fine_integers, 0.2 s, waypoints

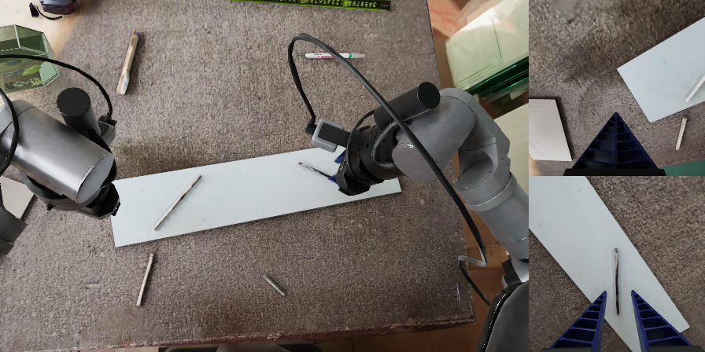R 368 -101 50, 10 22 -97, 92 -39 0, 36. L 288 334 44, 0 0 -100, -32 -95 0, 0. Camera 141 185 841, 25 -18 -95, -2 -98 18
36785,-10087,5009,-24942,-16531,-3143,3609,28826,33406,4373,-30978,5118,33,0

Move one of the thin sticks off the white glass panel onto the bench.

36585,-10084,2209,-24962,-16514,-3141,2400,28778,33418,4357,-30963,5102,54,0
